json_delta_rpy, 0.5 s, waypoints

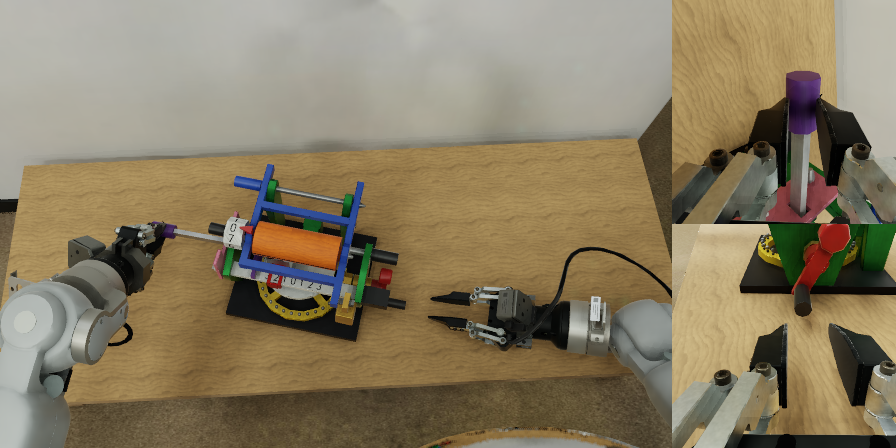R 408 -127 254, 25 93 -27, 97 -26 2, 30. L 526 278 335, 68 -20 -71, 68 -18 71, 19. Camera 129 45 1214, 41 -3 -91, -6 -100 0

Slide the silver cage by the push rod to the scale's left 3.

{"right": {"position": {"x": 0.4, "y": -0.1, "z": 0.4}, "rotation": {"roll": 0.6, "pitch": 0.1, "yaw": 0.1}, "grip": 0.32}, "left": {"position": {"x": 1.6, "y": 9.6, "z": -1.0}, "rotation": {"roll": 1.2, "pitch": 0.1, "yaw": 0.7}, "grip": 0.00}}
